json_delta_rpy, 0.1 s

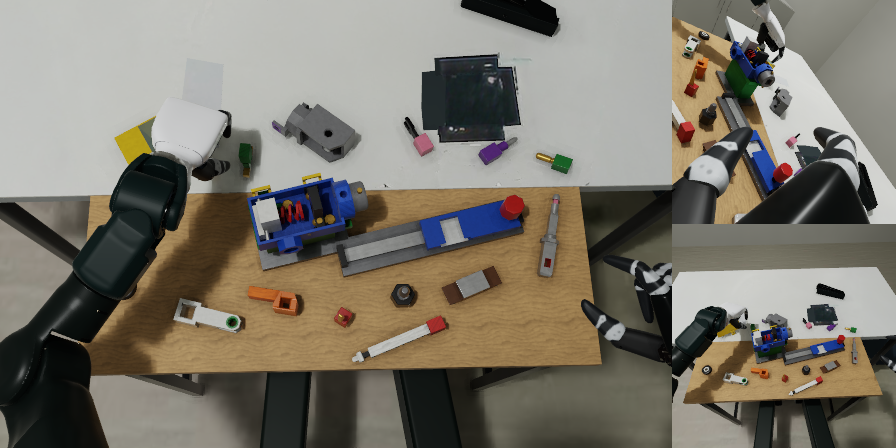R 356 -258 230, 48 86 -17, 76 -31 57, 49, tips 10 63 189, 26 128 188, 7 87 132, -14 98 127, -34 112 121. L 573 203 87, 17 -30 -94, 99 2 17, 35, tips 10 99 185, 0 139 196, 15 94 146, 37 102 140, 57 114 131. Camera 180 39 1017, 29 0 -96, 1 -100 0

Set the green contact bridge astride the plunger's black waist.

{"right": {"position": {"x": -0.4, "y": -3.7, "z": -0.8}, "rotation": {"roll": 0.2, "pitch": 0.0, "yaw": -0.4}, "grip": 0.57}, "left": {"position": {"x": 0.1, "y": -2.7, "z": -2.8}, "rotation": {"roll": 0.2, "pitch": 0.3, "yaw": -0.4}, "grip": 0.42}}
